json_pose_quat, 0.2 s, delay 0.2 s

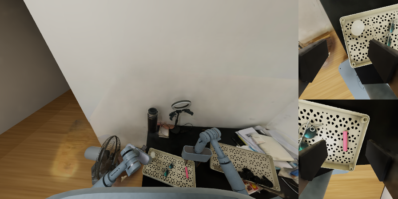R 319 -281 123, 0 -1 -100, -12 -99 1, 66. L 355 39 160, 37 -22 -90, -53 -85 -1, 66. Base. Camera 22 0 875, 82 1 -57, 1 -100 -1
{"right": {"position": [0.319, -0.281, 0.123], "rotation": [0.003, 0.998, -0.061, 0.001], "gripper": 0.066}, "left": {"position": [0.355, 0.039, 0.160], "rotation": [0.058, 0.938, -0.267, 0.212], "gripper": 0.066}, "base": [0.000, 0.000, 0.000]}

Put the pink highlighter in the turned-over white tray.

{"right": {"position": [0.326, -0.283, 0.139], "rotation": [0.002, 0.998, -0.062, 0.005]}}
